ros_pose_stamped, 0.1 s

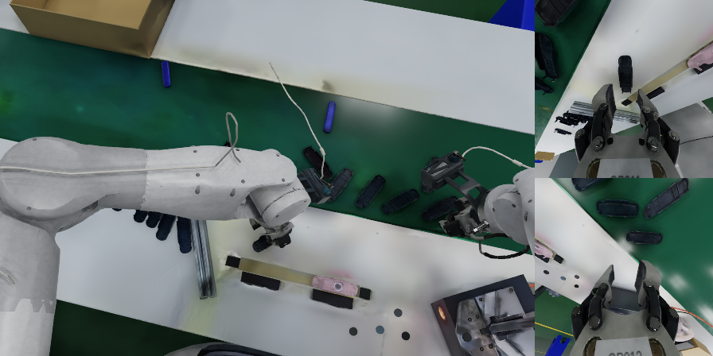R 480 -301 100, 18 18 -97, 71 -71 1, 37. L 393 30 55, 0 -1 -100, -71 -71 0, 38. Camera 135 -21 975, 37 9 -92, 23 -97 0
right_pose: {position: {x: 0.4799, y: -0.3007, z: 0.1005}, orientation: {x: -0.916, y: -0.379, z: -0.120, w: 0.047}}
right_gripper: {position: 0.0368}
left_pose: {position: {x: 0.3927, y: 0.0305, z: 0.0548}, orientation: {x: 0.924, y: -0.383, z: 0.000, w: 0.003}}
left_gripper: {position: 0.0385}

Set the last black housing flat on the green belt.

right_pose: {position: {x: 0.4799, y: -0.3007, z: 0.1005}, orientation: {x: -0.916, y: -0.379, z: -0.120, w: 0.048}}
right_gripper: {position: 0.0367}
left_pose: {position: {x: 0.3932, y: 0.0305, z: 0.0533}, orientation: {x: 0.924, y: -0.383, z: 0.002, w: 0.002}}
left_gripper: {position: 0.0392}
